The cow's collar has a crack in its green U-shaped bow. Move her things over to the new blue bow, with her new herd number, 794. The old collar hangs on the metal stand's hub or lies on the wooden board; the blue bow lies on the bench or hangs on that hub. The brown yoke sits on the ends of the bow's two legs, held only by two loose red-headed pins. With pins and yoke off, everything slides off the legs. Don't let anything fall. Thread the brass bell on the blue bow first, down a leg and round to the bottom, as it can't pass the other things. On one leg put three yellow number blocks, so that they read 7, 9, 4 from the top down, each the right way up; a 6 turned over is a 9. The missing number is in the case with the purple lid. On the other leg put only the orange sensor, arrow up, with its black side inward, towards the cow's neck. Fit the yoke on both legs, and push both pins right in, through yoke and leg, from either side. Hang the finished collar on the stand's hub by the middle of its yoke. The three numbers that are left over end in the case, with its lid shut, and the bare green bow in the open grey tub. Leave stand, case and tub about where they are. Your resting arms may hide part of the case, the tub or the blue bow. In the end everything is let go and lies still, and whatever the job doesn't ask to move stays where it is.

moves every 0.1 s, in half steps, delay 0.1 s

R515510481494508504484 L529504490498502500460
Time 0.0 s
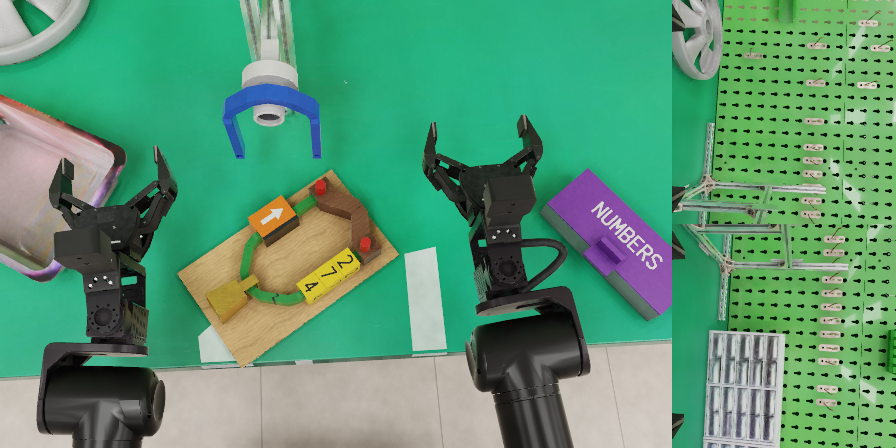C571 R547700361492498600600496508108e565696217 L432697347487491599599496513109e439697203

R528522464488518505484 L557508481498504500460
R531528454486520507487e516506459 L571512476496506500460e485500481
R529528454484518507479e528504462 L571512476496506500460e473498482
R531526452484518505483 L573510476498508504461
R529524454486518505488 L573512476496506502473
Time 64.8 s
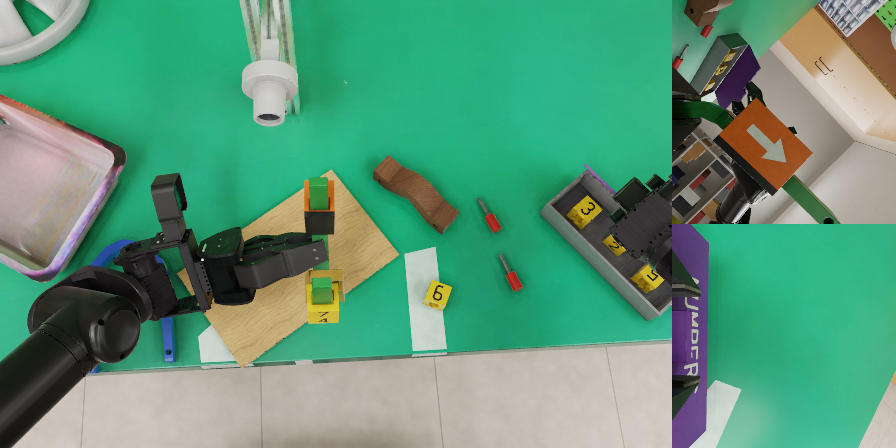C571 R609720330540585535565501424063e624649237 L499706314597486519503428431012e408670239

R468538472
R473536480500498498500
R483534489
R481538485500500498500
R487530489
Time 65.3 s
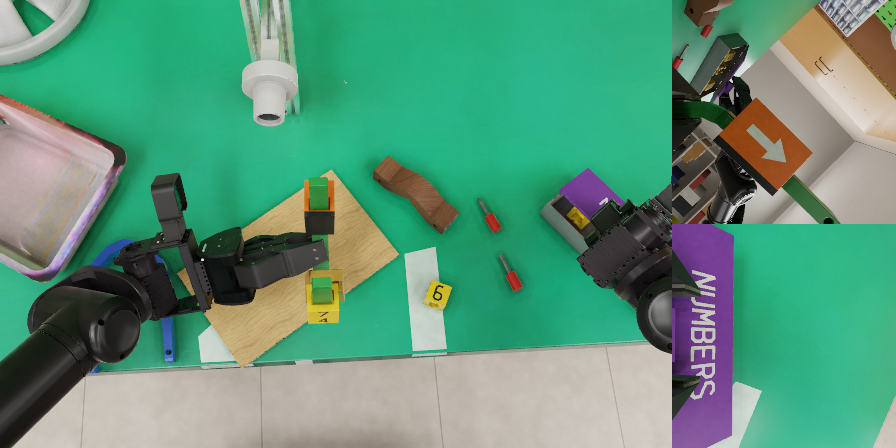C571 R604728326543583537565500424063e623653236 L499706314597486519503428431012e408670239

R490526493500500498500
R494520498
R492518498502498500500e496500506
R494518498e498498506
R496516498
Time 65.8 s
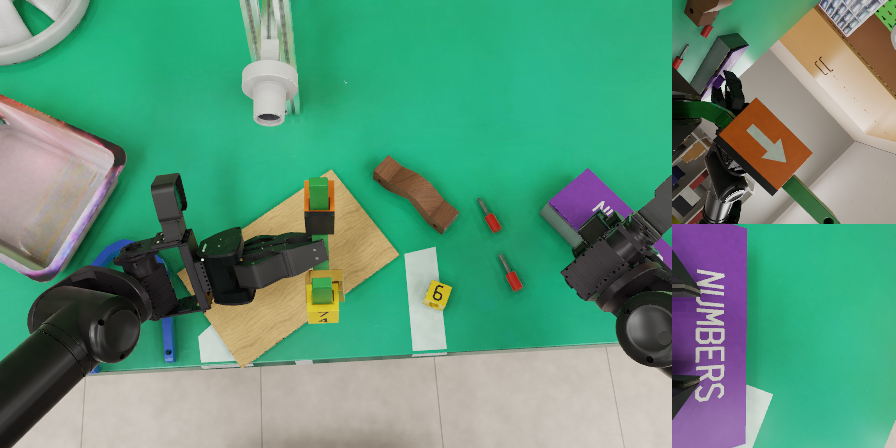C571 R602733324543582538565500424063e621655237 L499706314597486519503428431012e408670239

R498514500500500498500
R496510500
R494510496
R494510496
R494510496
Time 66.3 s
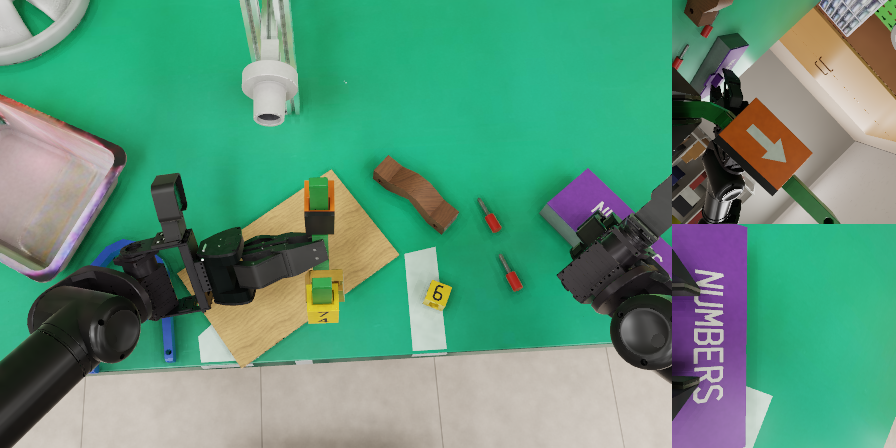C571 R603734325545581539565501424065e621654237 L499706314597486519503428431012e408670239

R494510496
R494508494
R494508494
R494510494
R494510494
R494510494
R494510494
R494510494
R494510494
R494508494
R486464493500494502500
R478420491500488502500
R468410494504476502500
R456426494508466502500
R449444485506462502494
R451446485506462502495
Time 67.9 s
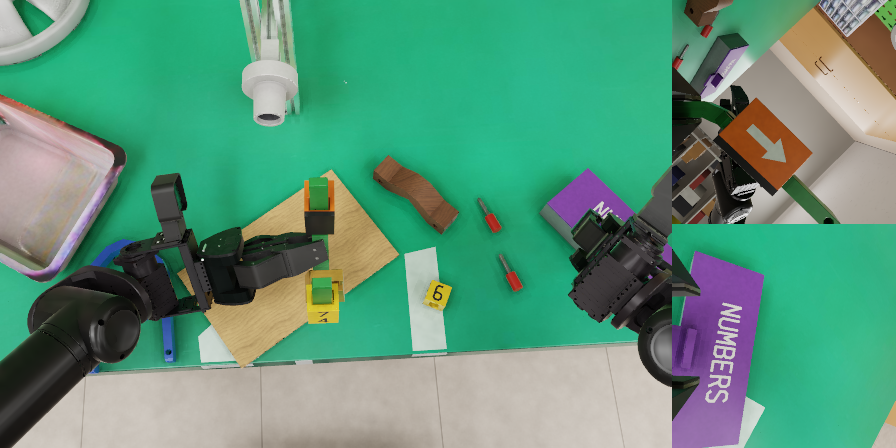C571 R594719322534581548579503439063e627647233 L499706314597486519503428431012e408670239

R451446487506462502493
R451446487506462500495
R451446487506462500493
R451446487506462502495
R451444487506462502494
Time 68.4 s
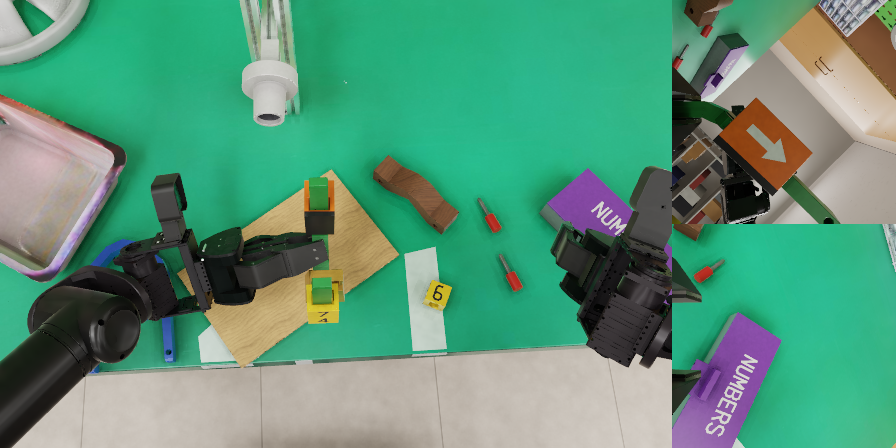C571 R580708318514579560595506470054e632639227 L499706314597486519503428431012e408670239

R451444487506462502500
R449444487506462502495
R451446487508464502500
R451446487508464502500
R451446487506462502500
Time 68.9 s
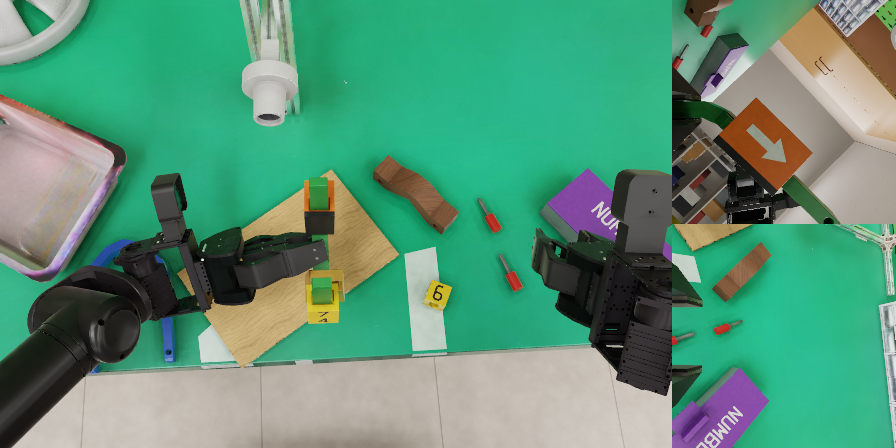C571 R567695313490576564599509504047e635632223 L499706314597486519503428431012e408670239

R451444489506462502500
R451446489508462502500
R449450487508462502500
R451454487508464502500
R449456487508462502500
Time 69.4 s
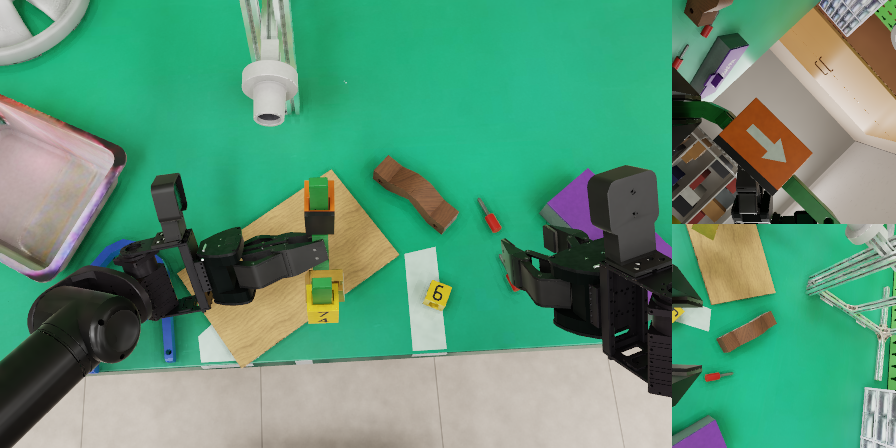C571 R553684309467573560592511538047e635628223 L499706314597486519503428431012e408670239

R445460485506462502500
R445464487506462502500
R445466489508462502500
R447472487506462502500
R445476485506462502500
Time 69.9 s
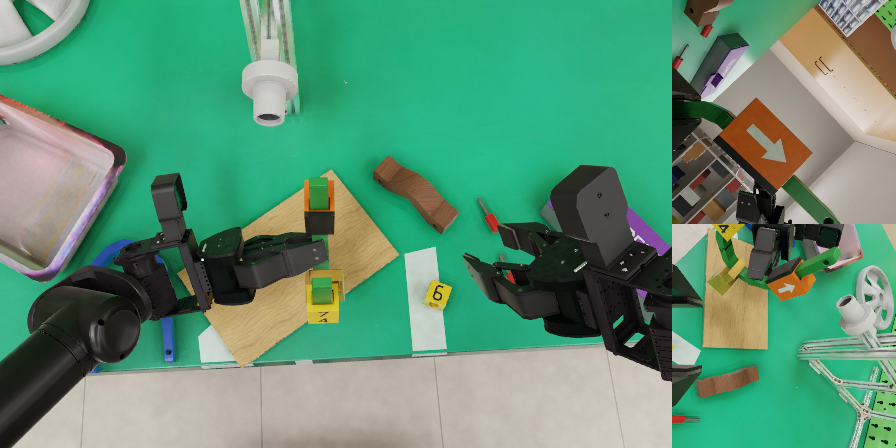C571 R540676304446570548573510568047e634628227 L499706314597486519503428431012e408670239

R447482487506462502500
R445486485506462502500
R445494485506462502500e482526533
R443498483506462504500e480528535
R443508479504462504500
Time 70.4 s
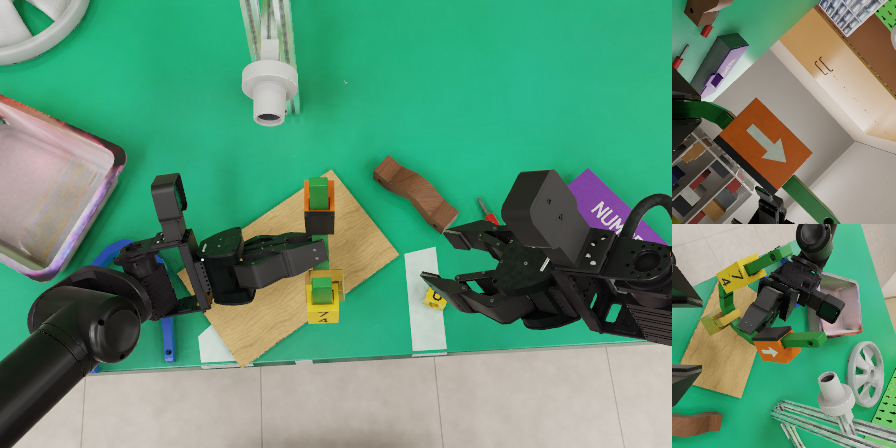C571 R527673300432567530545506589047e630631235 L499706314597486519503428431012e408670239

R445512479504462502500
R443514479502462502500
R443514479504462504500
R439516481504460504500
R437522478504462502500
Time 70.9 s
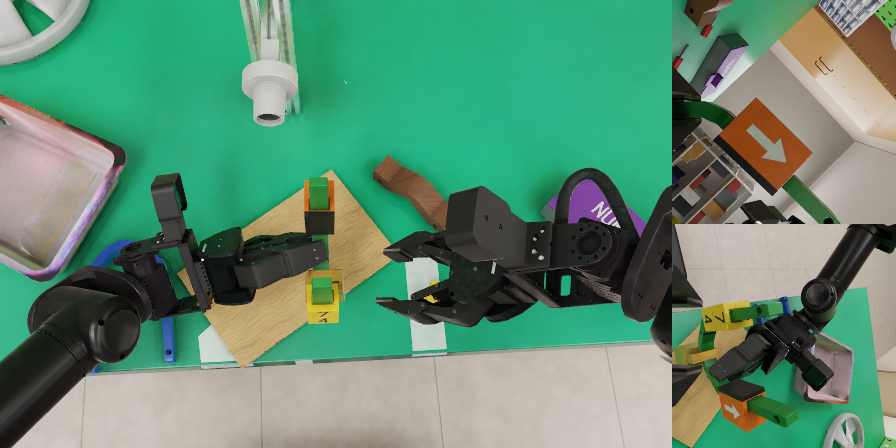C571 R513677295424564508512503599047e624637243 L499706314597486519503428431012e408670239

R433530484502474502500
R435538488500486502500
R445536489498492500500
R460528492
R472520496
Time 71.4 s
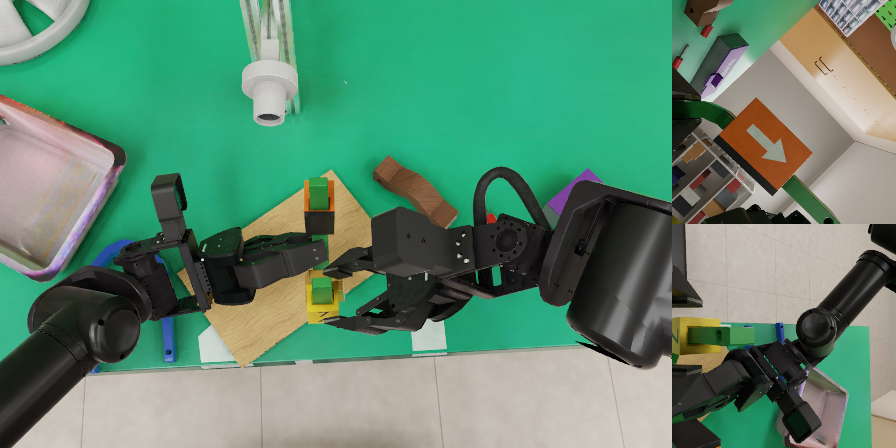C571 R499684292423564496496502600047e615643252 L499706314597486519503428431012e408670239

R486512497500500500469
R494504498500500500469
R498500500500500500478
R498500500500498500487
R498500500500498500487
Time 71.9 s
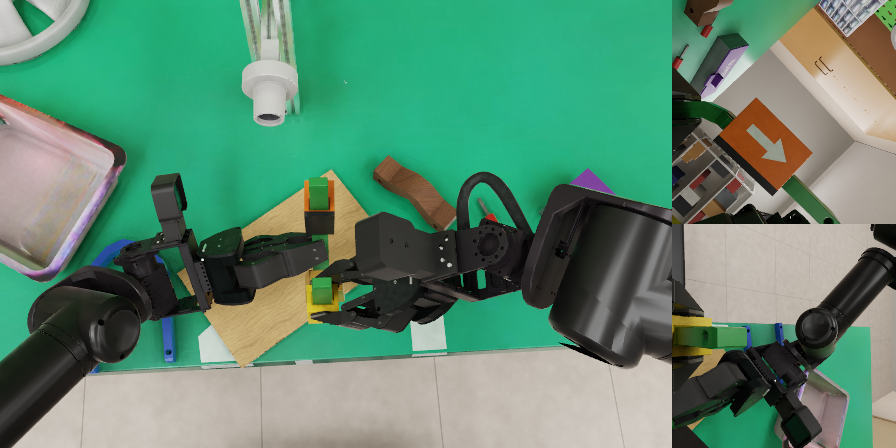C571 R497686292423564496496502600030e613644253 L499706314597486519503428431012e408670239

R498500500500500500487
R498466500
R500430500
R498404504e495476514
R498402506e491476516
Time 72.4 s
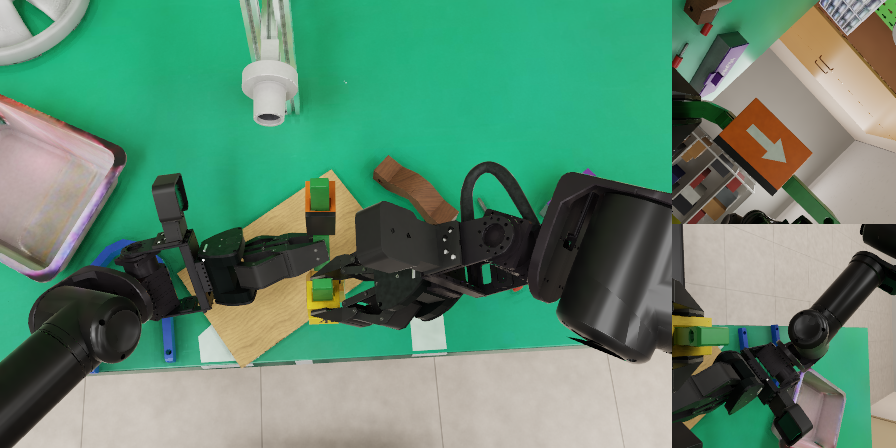C571 R497679292424564495496503600030e613641255 L500705314597486519503428431012e408670239

R498404504
R498404504
R498438504
R498472504
hold
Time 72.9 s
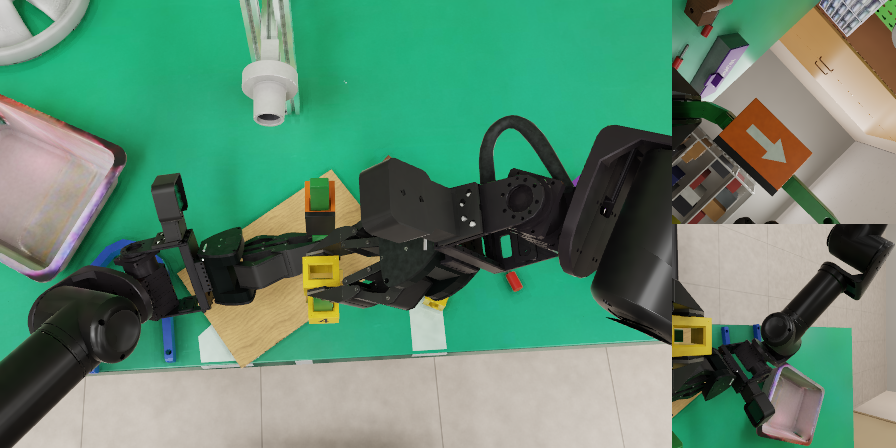C571 R497660292423564496495501600030e611635258 L499706314597486519503428431012e408670239

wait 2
R508498472500506500490
R515498443500514500490
R524498429500516500490
R530514436502518500490
R531528442502520498490
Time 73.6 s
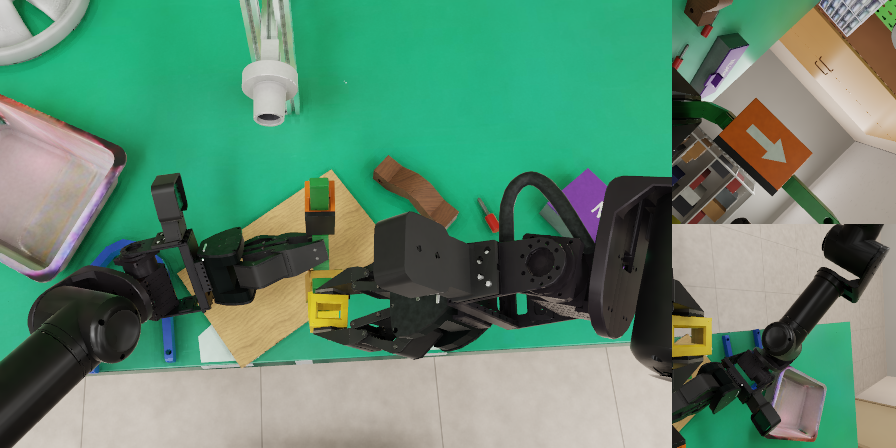C571 R500659282423563503505502600030e616636253 L499706314597486519503428431012e408670239

R529534446500518498490
R524548473500516500490
R522568493498516500490
R522580499496518498490
R518580503496514498490
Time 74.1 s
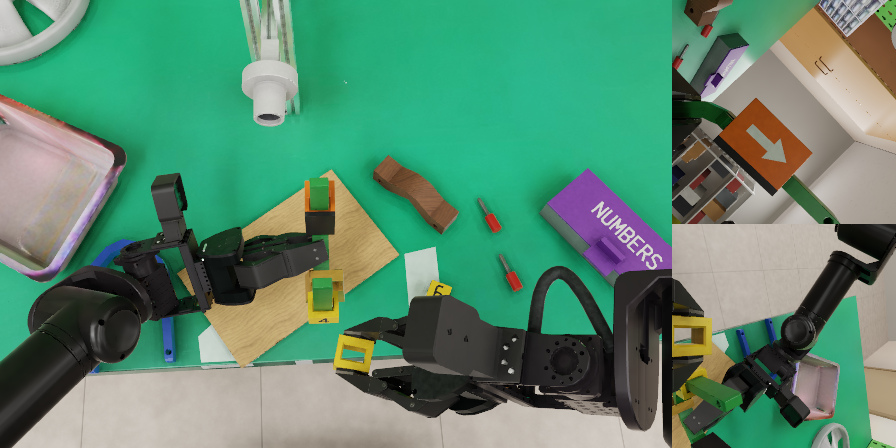C571 R505670275424563516521500598030e624639242 L499706314597486519503428431012e408670239

R516578509498512498490
R515578513496512498490
R513578515496512500490
R513578519496512500490e499536476
R513580517496510498490e497536478
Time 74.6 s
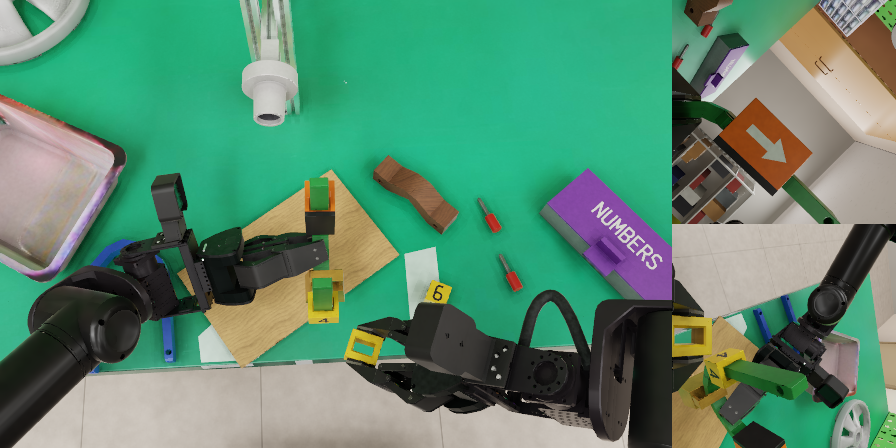C571 R509688280427563525532499595030e626645236 L499706314597486519503428431012e408670239

R509576519496510500490
R507576516496510500490
R509578517498510500490
R509576519498510500490
R511576519496510500490
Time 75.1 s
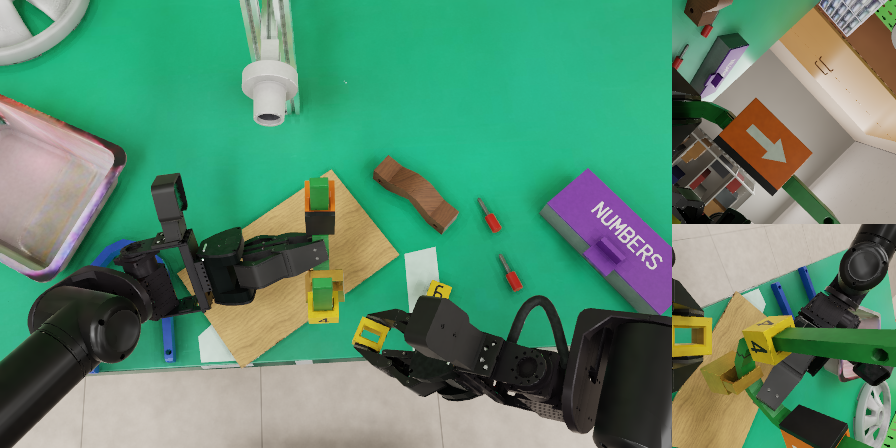C571 R511705287430564531540499592030e625653232 L499706314597486519503428431012e408670239

R509574519498510500490
R509576519498510500490
R509576519498510500490
R509576521498510500490
R507572514498508500490
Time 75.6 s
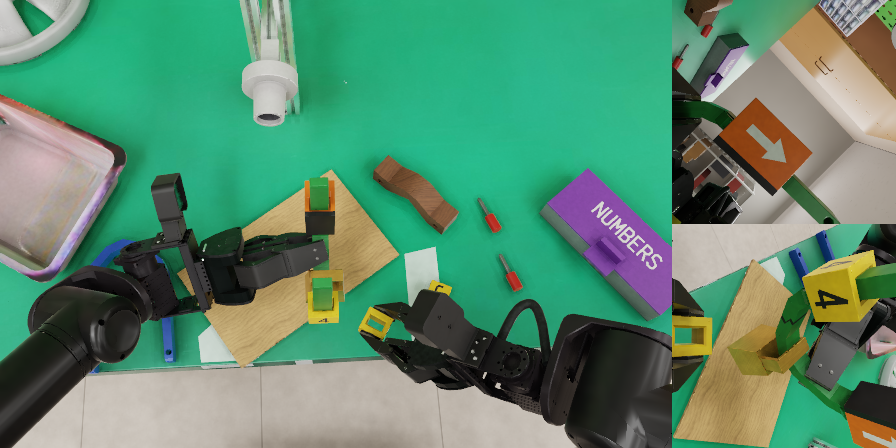C571 R514723294433564538548499588030e622660230 L499706314597486519503428431012e408670239

R504566508498506500490
R504554504
R502540502498502500490
R502532500e488520491
R498528498
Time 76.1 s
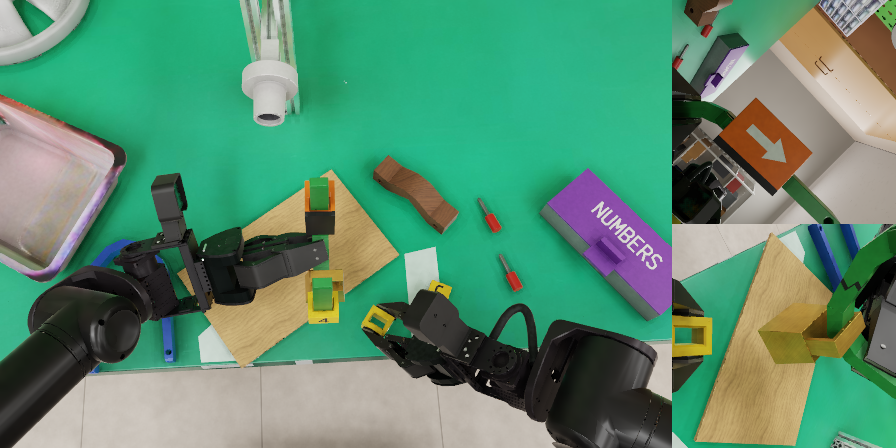C571 R515736297434564540552500586030e618665229 L499706314597486519503428431012e408670239

R498524496
R500520498
R500518496
R500518496
R498518496
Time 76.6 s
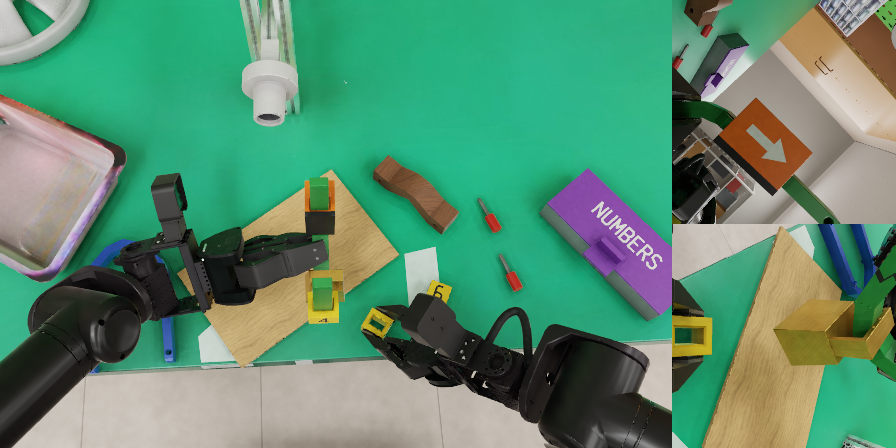C571 R515740297434564540552500585030e617668228 L499706314597486519503428431012e408670239

R498516496
R498510496
R498506496
R500502498
hold
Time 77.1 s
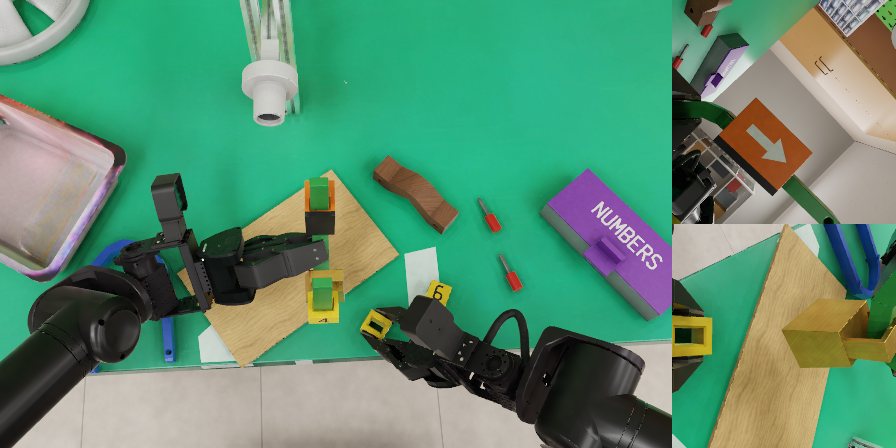C571 R515743297434564540552500585030e616669228 L499706314597486519503428431012e408670239

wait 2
R500502498500500500518
R500502498500500500518
R500502498500502500515
R500500500500502498505
hold
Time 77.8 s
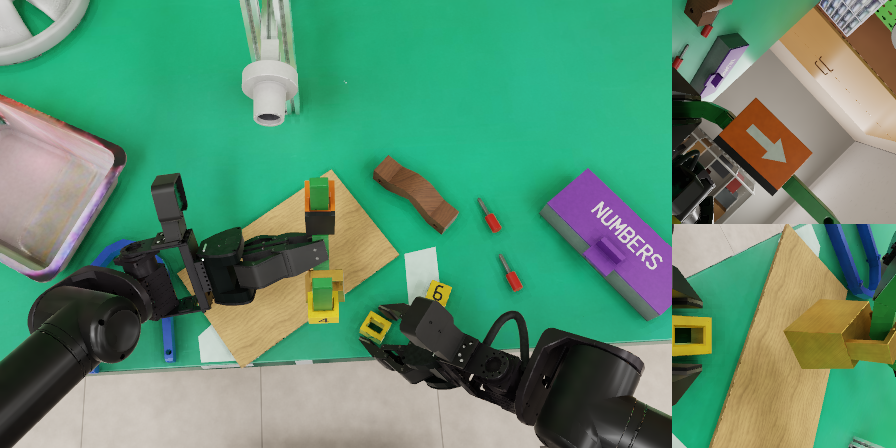C571 R515743296435564540552500585046e616669228 L499706314597486519503428431012e408670239

hold
hold
hold
R500456500500498500500
R502412500
R510384509502488500500
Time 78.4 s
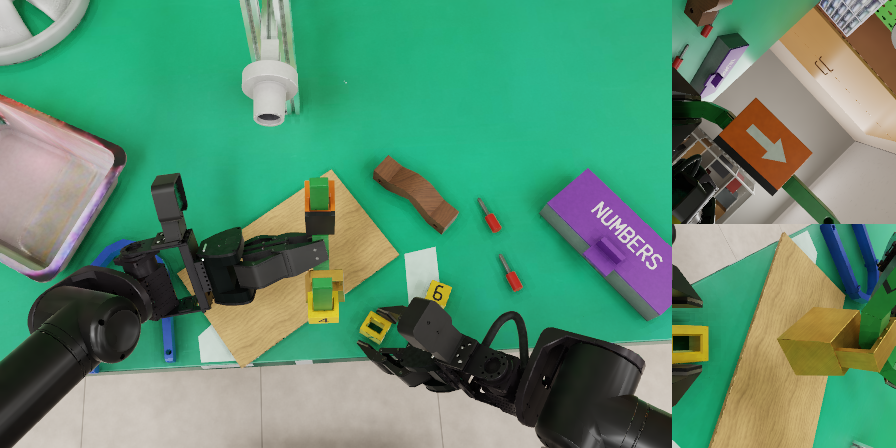C571 R514738295435565539552501585046e617667228 L499706314597486519503428431012e408670239

R516384505502478500500
R520384507504474500500
R522386507504474500500
R518386507504472498500
R514386507504470498500
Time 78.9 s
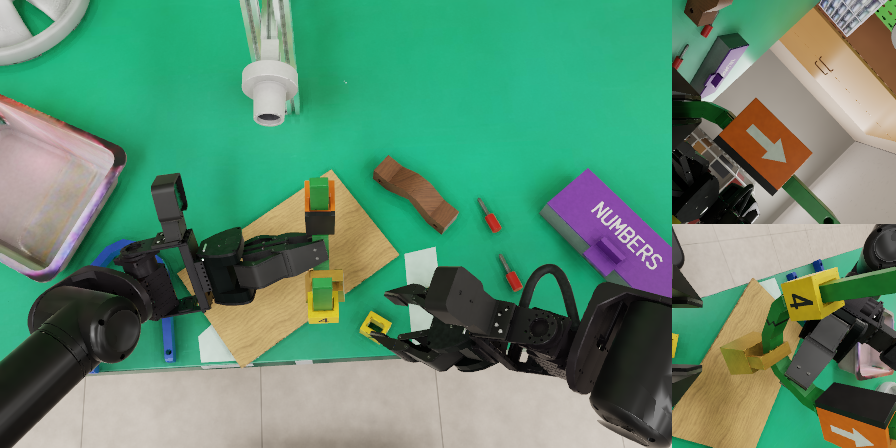C571 R517711293427564523532503595046e624654232 L499706314597486519503428431012e408670239

R496390506504468500500
R484398505504466500500
R456430503504470500500
R438458504504474500500e453522557
R440480495502478502500e455526548
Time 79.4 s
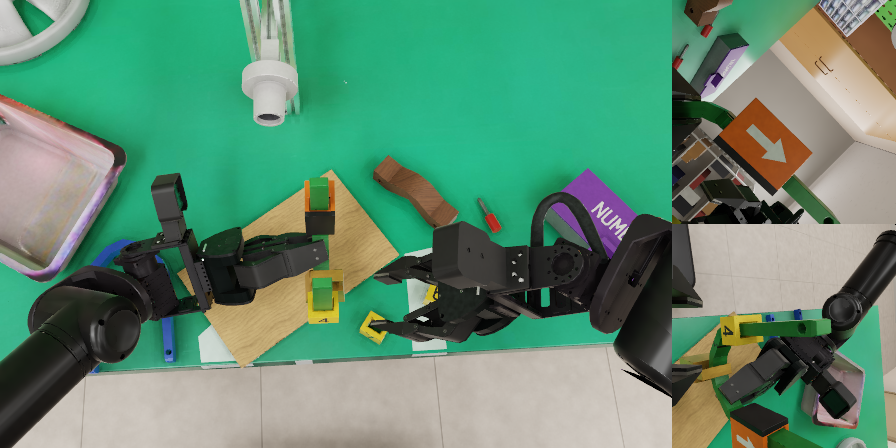C571 R512689293423564502504502600046e622647240 L499706314597486519503428431012e408670239

R442504499502488502500
R444530499
R450534493498496500500
R468524494
R480518499
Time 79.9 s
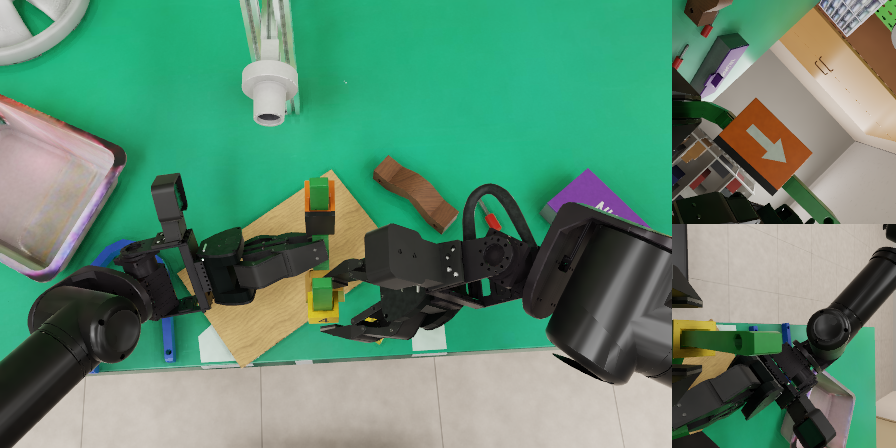C571 R498692292423563496495501600046e613653249 L499706314597486519503428431012e408670239

R490512499500500500470
R498506500500500500470
R502504502500502498478
R502504498498500498487
R502504498498500500487
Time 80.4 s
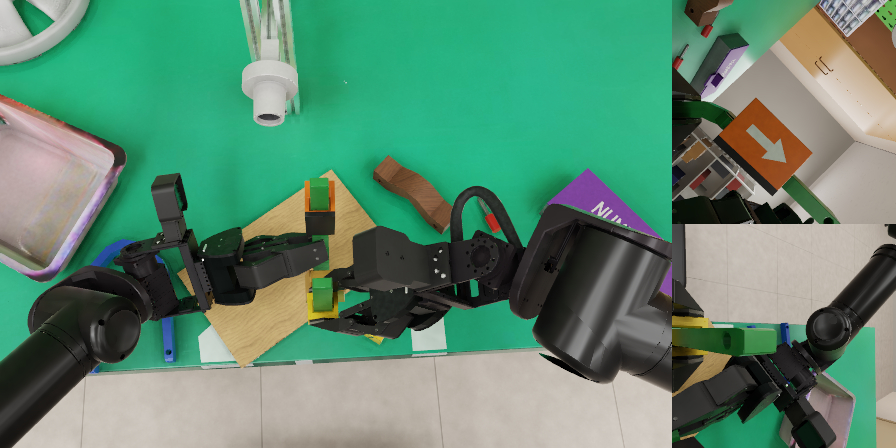C571 R496693292423563496495501600030e611655250 L499706314597486519503428431012e408670239

R502504500500500500487
R502470500
R502436500
R500408504
R498404506 L496504504
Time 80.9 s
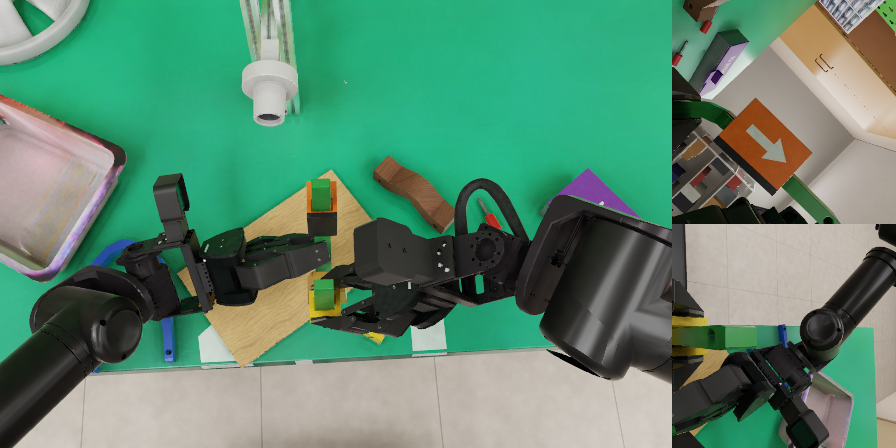C571 R497687291423564495496503600030e611652251 L500705314597486518502428431012e408670239

R498404504 L496502504
R498404504
R498404504
R498404504
R498438502
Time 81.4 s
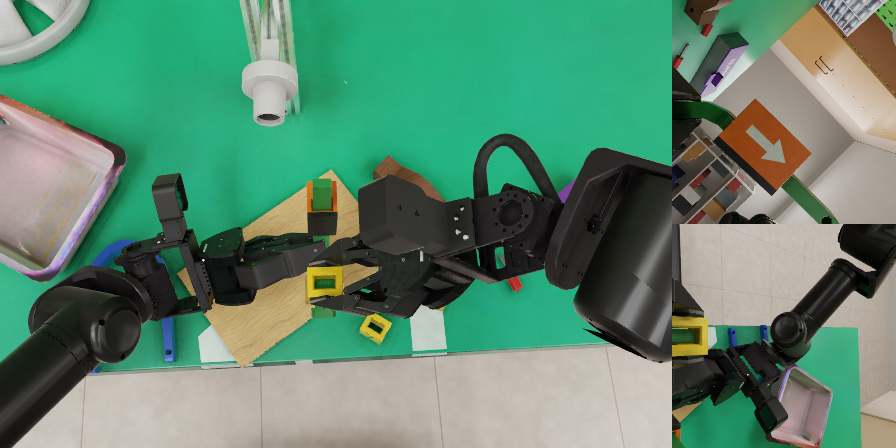C571 R497665292423564495496503600030e609645257 L499706314597486519503428431012e408670239

R496472502e492498508
R498494500e494508502 L506496496
R496496500 L506498496
R498496500 L506498496
R498496502 L504498498
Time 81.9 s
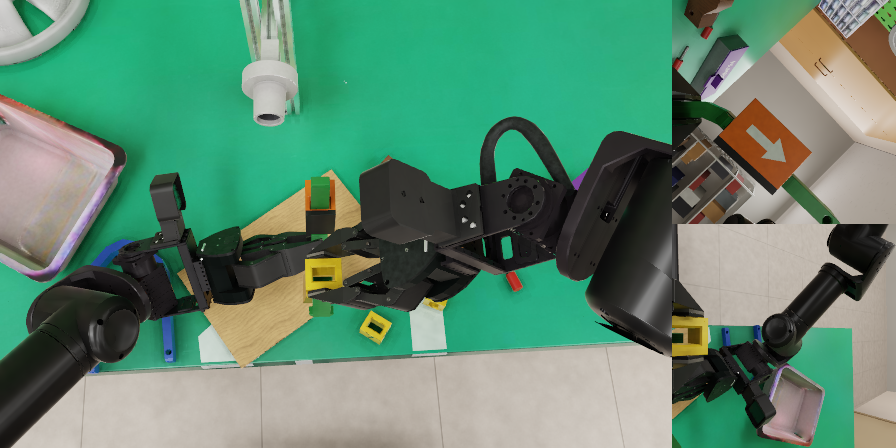C571 R497660292423564495495502600030e608643258 L499706315597487519504428431012e408670239

hold
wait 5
R538476506500512500490
R573452512500524500490
R587470519502528500490
R581502517502526500490
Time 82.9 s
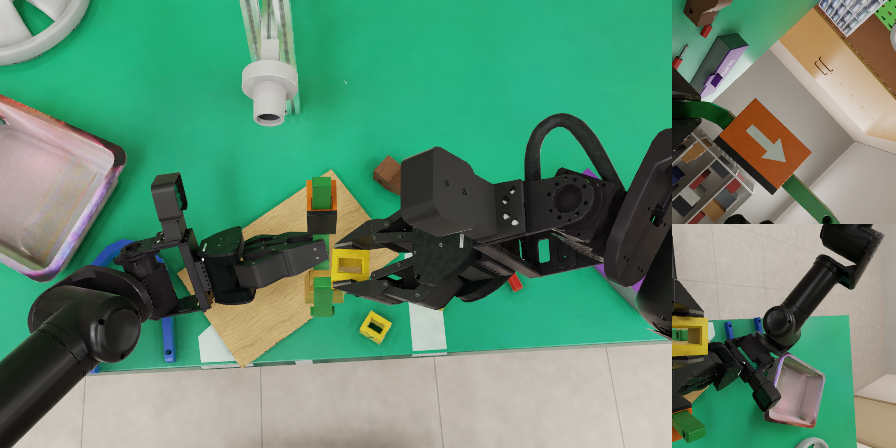C571 R505654294423563503505501600030e612641255 L499705315597486519504428431012e408670239

R570522508500522498490
R556540505500518498490
R546558505500514498490e544500438
R546572503498514498490e542500436
R544576500496512498490
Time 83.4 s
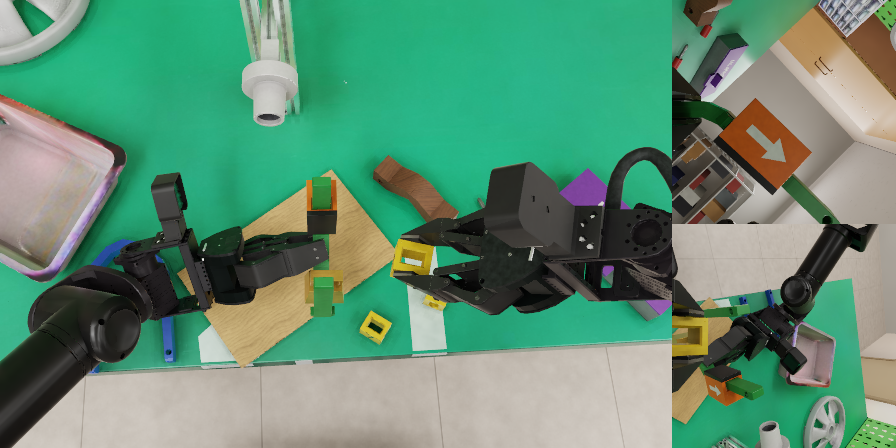C571 R519661297424563517521499598030e624642241 L499705315597486519503428431012e408670239

R538578498496510498490
R536578498496510498490
R534580496496510498490
R532582496496510498490
R530582496496510498490
